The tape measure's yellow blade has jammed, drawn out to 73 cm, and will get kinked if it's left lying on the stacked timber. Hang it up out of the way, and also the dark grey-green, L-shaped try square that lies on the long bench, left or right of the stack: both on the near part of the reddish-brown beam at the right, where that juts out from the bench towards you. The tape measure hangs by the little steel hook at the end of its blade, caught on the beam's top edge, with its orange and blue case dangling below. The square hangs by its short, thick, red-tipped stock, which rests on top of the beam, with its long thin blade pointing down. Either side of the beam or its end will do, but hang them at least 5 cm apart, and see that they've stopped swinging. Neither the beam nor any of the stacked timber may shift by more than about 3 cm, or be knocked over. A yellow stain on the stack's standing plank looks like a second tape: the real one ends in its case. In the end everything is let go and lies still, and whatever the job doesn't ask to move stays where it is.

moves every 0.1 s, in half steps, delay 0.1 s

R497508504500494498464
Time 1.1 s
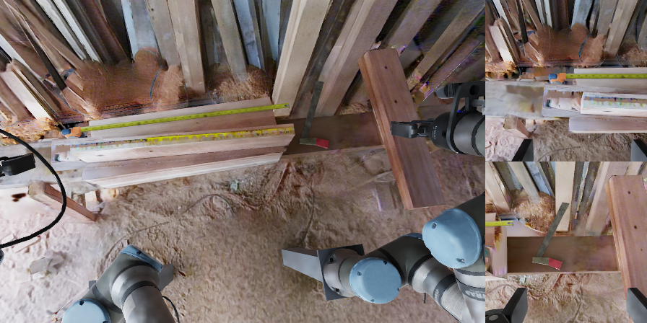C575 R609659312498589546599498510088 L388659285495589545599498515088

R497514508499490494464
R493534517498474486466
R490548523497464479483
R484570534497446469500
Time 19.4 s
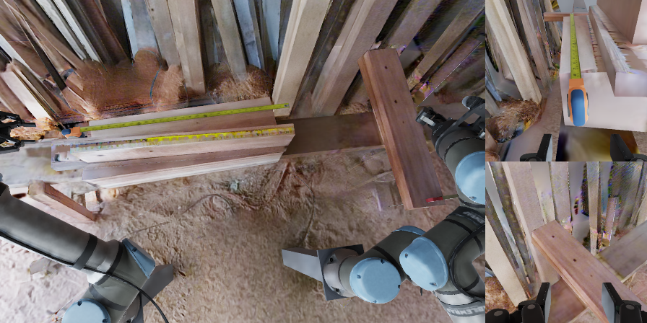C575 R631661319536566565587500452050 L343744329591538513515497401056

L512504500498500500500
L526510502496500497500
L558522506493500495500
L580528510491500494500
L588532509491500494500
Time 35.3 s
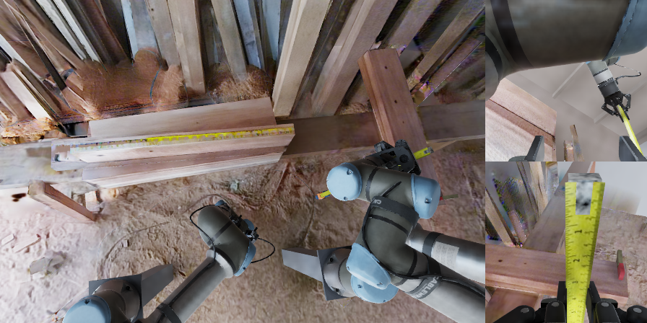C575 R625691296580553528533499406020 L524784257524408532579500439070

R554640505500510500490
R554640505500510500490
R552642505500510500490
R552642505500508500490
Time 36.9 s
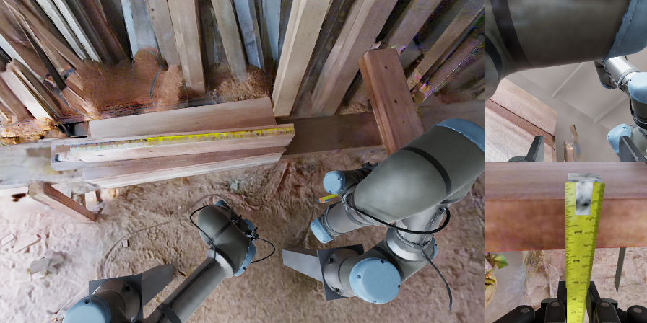C575 R655774299584553513515500401020 L524784257524408532579500439070

hold
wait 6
R510506502
R520512503
R538522504
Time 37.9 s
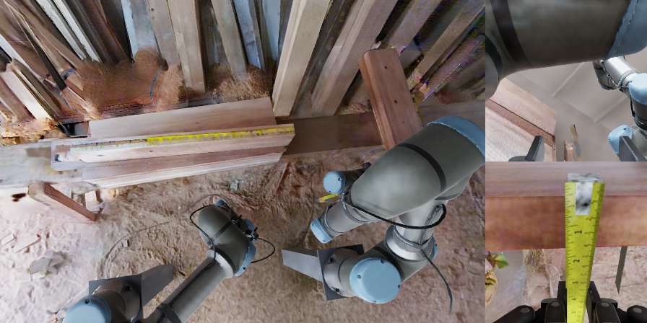C575 R657775300584553513515500401020 L524784257524408532579500439070

R546528506
R544526503
R534520504
R520512501
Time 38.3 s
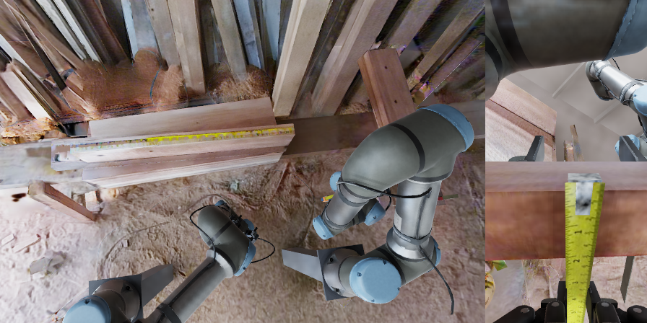C575 R664779301584553513515500401020 L524784257524408532579500439070

R514510500
R506510499
R504510499
R500508498
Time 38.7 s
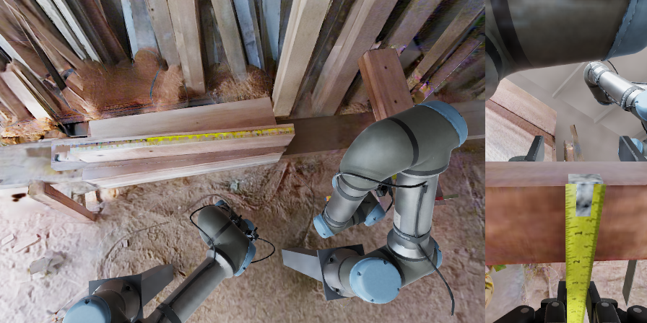C575 R665781301584553513515500401020 L524784257524408532579500439070

hold
hold
hold
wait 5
R500500500500500500531
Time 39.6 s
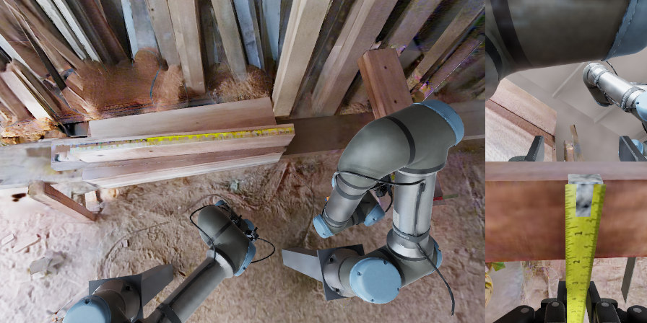C575 R665781301584553513515500401020 L524784257524408532579500439070

R500500500500500500530
R500498500500500500531
R500498500500500500520
R500500500500500500508
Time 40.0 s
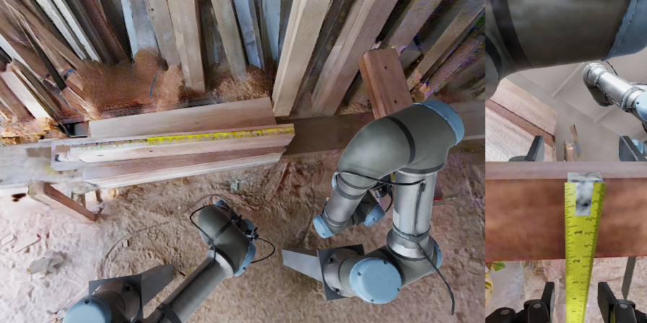C575 R665781301584553513515500401051 L524784257524408532579500439070

hold
hold
hold
hold
